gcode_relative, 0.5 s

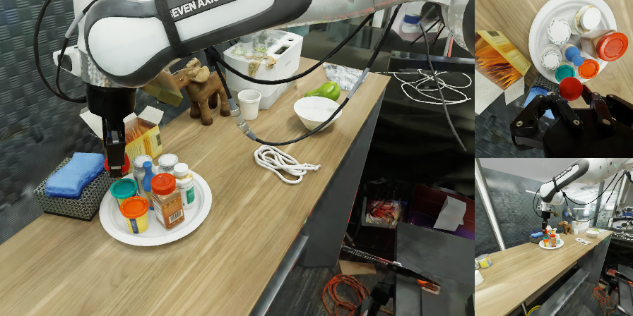R 755 77 118, 12 12 -99, -66 75 1, 44. Camera 357 454 531, 30 -72 -62, -92 -39 0

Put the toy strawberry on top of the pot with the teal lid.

G91 G1 X0.4 Y-0.7 Z-18.9 A-0.1 B-0.2 C-0.2 S4.0
